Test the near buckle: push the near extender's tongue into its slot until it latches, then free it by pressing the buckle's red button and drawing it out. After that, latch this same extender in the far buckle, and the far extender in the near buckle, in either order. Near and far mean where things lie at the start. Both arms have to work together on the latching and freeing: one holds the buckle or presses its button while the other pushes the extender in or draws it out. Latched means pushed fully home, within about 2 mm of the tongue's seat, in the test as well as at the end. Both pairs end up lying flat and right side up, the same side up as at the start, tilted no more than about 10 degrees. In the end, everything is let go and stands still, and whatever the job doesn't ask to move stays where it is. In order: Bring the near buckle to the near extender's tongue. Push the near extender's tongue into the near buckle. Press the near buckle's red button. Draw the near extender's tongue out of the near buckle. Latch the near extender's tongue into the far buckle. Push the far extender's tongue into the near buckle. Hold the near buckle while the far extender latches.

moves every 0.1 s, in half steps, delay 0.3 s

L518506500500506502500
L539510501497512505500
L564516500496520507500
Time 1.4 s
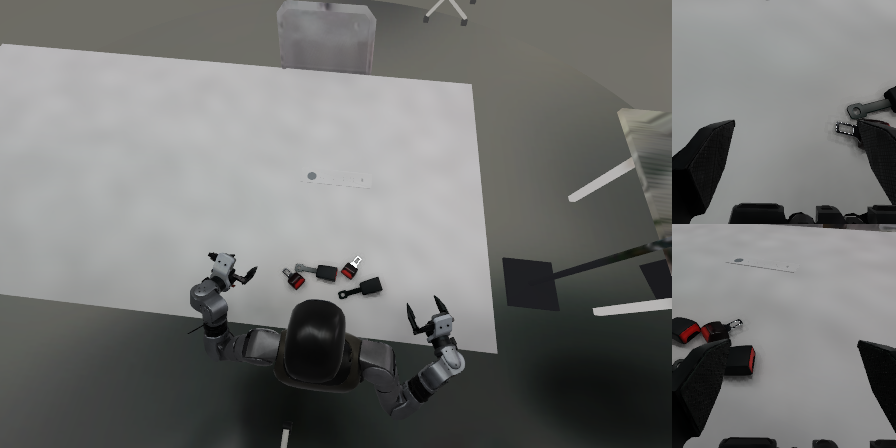C567 R567722282476525594597504524083e544726216 L430725314540559570588496453082e421723252

L576520499494524509500
L578520500494524509500
L581522498493526511500
L582524499493526511500
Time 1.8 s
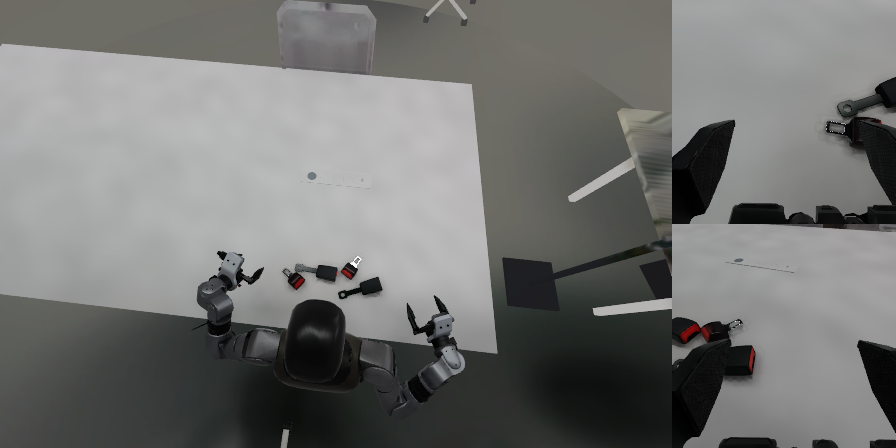C567 R567722282476525594597504524083e544726216 L437727314544561566585497447082e421724254

L581524496493526511500
L581524496491526510500
L581526496491526510500
L579526496491524510500e488464544
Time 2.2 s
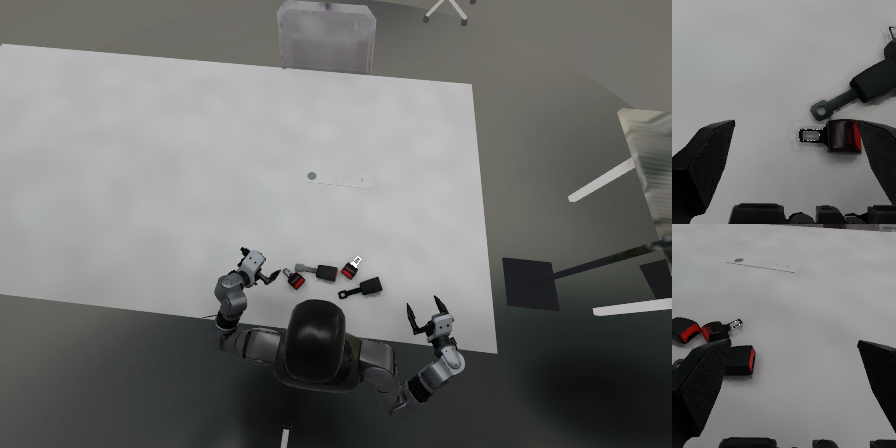C567 R567722282476525594597504524083e544726216 L451731315550566557576500435082e422724259

L581524494491524512500e488456553
L592524482486528507500
L592524482487530505500
L583528486488524506495
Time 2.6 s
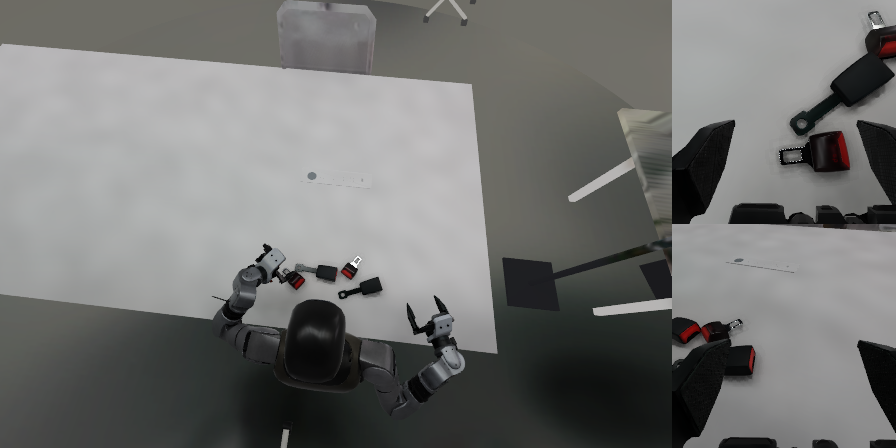C567 R567722282476525594597504524083e544726216 L463735316551571549566504425082e423722267

L580530484490520508495
L576528481492518508500
L575526476492516506500
L575524476495514505500
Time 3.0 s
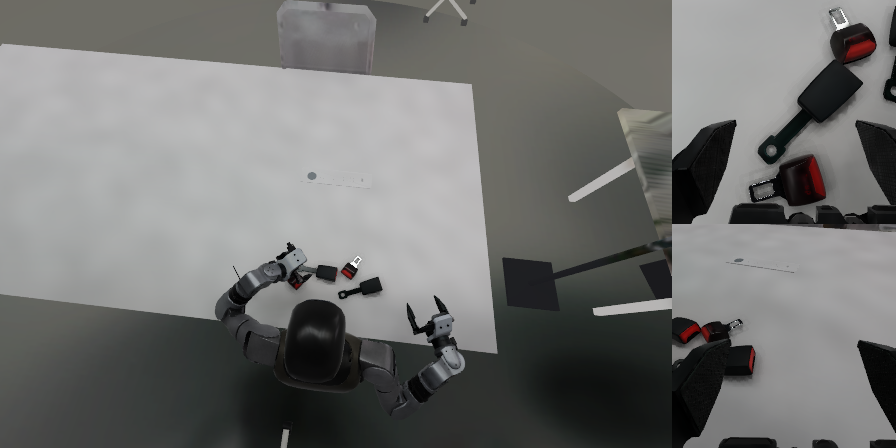C567 R567722282476525594597504524083e544726216 L480739315555576535552502414078e428719278

L575522476495512505500
L573520476497512505500
L575520476497512505500e549494530
L573518478499512504500e543488528
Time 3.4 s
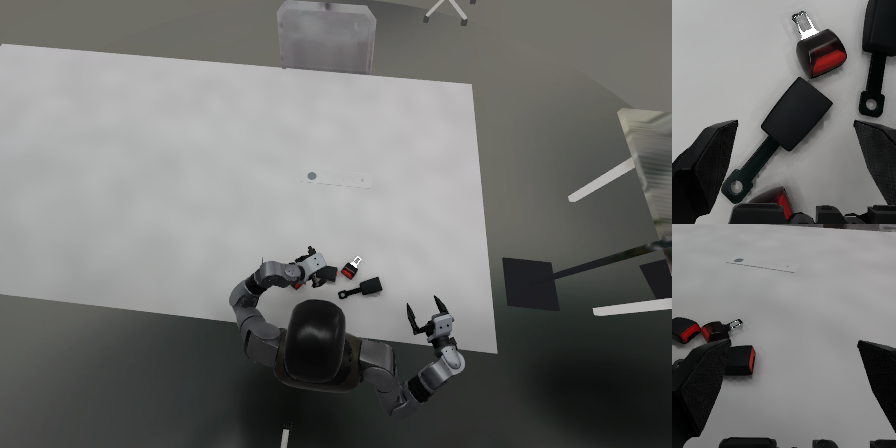C567 R567722282476525594597504524083e544726216 L492743311555578529545501411078e435720284

L575518478499510504500
L580520475497512503500
L577516479497510503500
L571514486501508504495e553482520
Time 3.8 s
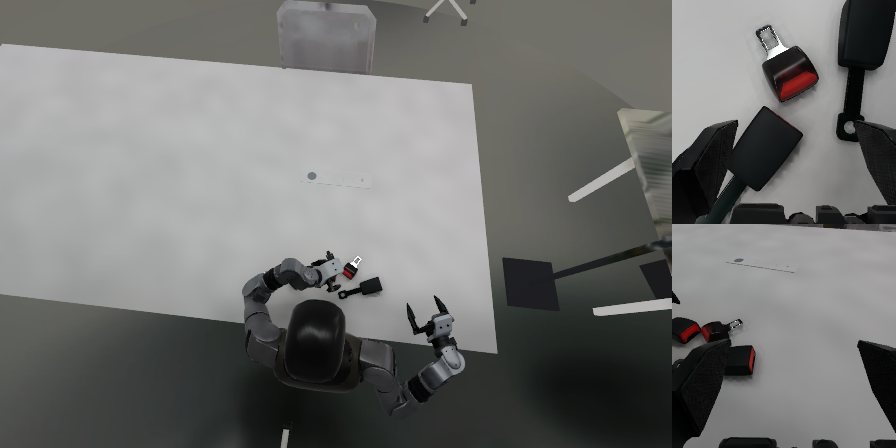C567 R567722282476525594597504524083e544726216 L506748307554581523538501408078e446720289

L562512490501508502495e545478519
L556510490501508502500
L548508488500506500500
L538502494502504500500
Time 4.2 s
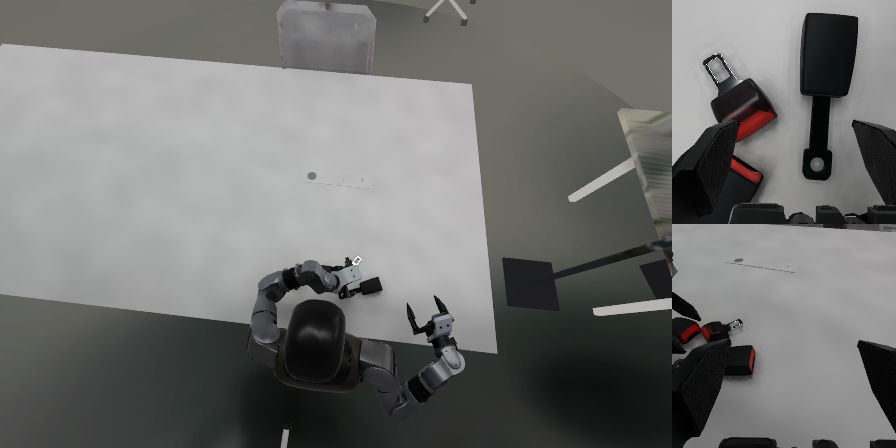C567 R567722282476525594597504524083e544726216 L518751303553583518533500405074e456720292

L525498500
L525494500e514482509
L525492500503504497500e514482509
L525492498
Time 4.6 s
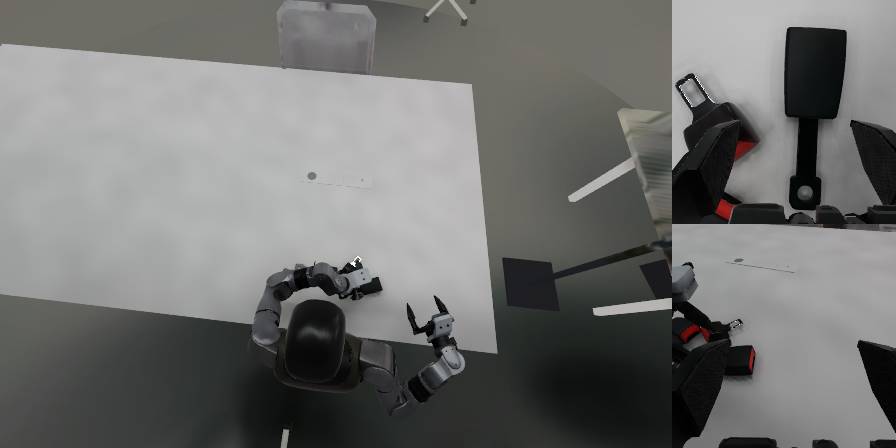C567 R567722282476525594597504524083e544726216 L524754301552584516530499405073e461718293

L522496495499504498500
L524492495
L523490499
L523490499502504499500
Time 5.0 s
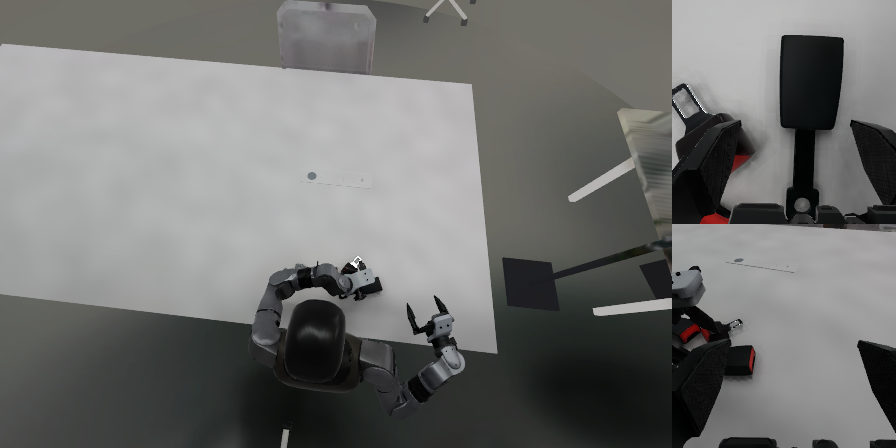C567 R567722282476525594597504524083e544726216 L527755301552584515529499404073e463717293

L518490502
L514488501
L512488501
L512486501503502495500
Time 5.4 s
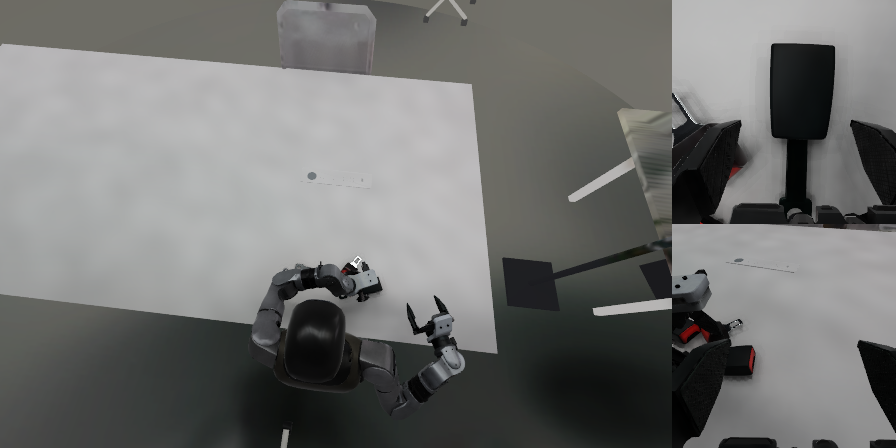C567 R567722282476525594597504524083e544726216 L529755300551585514528499404073e465717293

L510486500503502495500
L510486502503502495500
L508490502
L506492501
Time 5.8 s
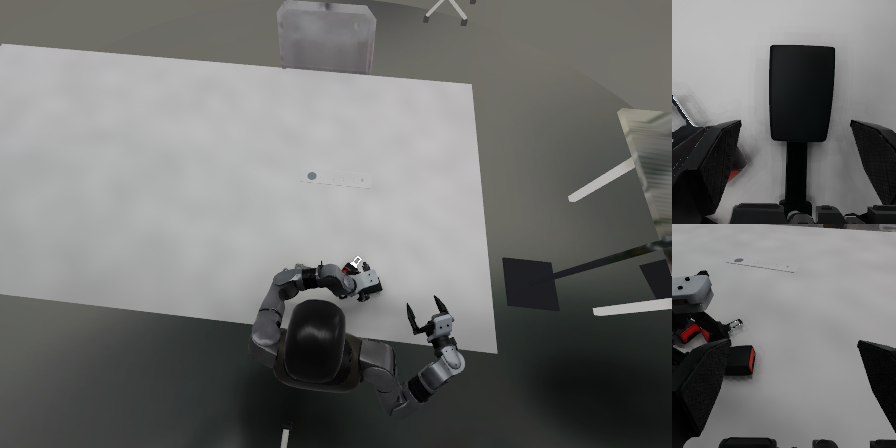C567 R567722282476525594597504524083e544726216 L529755300551585514528499404073e465716293

L504494501
L502496500
hold
hold
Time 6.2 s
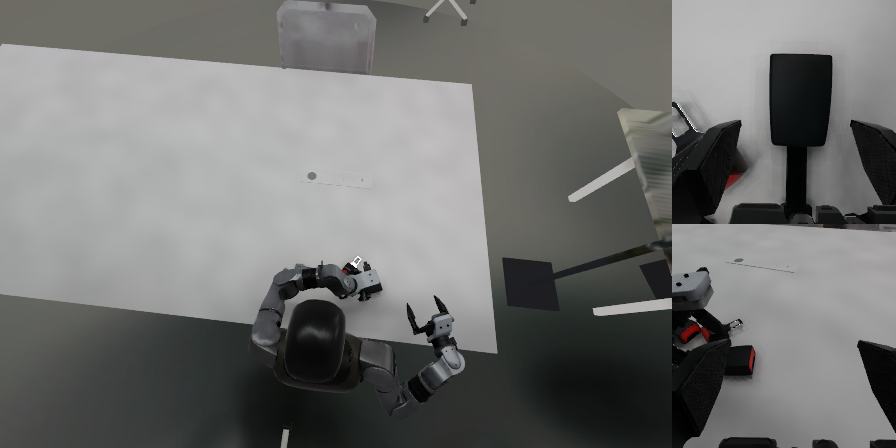C567 R567722282476525594597504524083e544726216 L530754300552584515528500404073e465716293

hold
L508500500
L518500500500502500500
L520510503
L515520506
L509534504
